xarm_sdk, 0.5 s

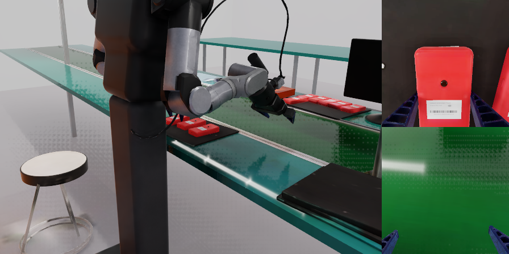R 431 -235 89, 79 9 -61, 13 -99 1, 103. L 249 187 21, 22 4 -97, 17 -99 0, 61. Camera -602 -1015 474, 58 75 -32, 79 -61 0
right.set_servo_cartesian([430.8, -235.4, 88.5, 179.0, -52.2, 8.0])
right.set_gripper_position(850)
left.set_servo_cartesian([248.9, 186.7, 21.1, 179.9, -12.9, 9.6])
left.set_gripper_position(500)

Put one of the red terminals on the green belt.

left.set_servo_cartesian([263.6, 191.5, 57.1, 179.8, -12.6, 8.5])
left.set_gripper_position(164)
